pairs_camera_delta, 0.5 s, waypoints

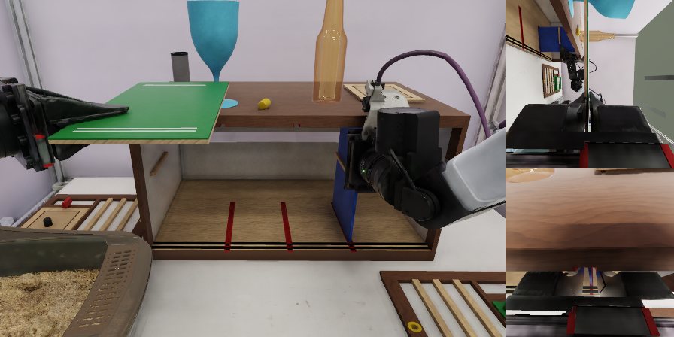R 190 0 631, 0 -29 96, 100 0 1, 22. L -149 -56 367, 71 -29 64, -1 -91 -41, 6. Camera 425, 0 -92 -40

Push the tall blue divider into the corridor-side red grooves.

R: position x=+3 y=+19 z=-33 rotation rx=+5.2 ry=+0.8 rz=+0.7 grip=+1 | L: position x=+0 y=+0 z=+0 rotation rx=-0.1 ry=+0.0 rz=+0.0 grip=-6
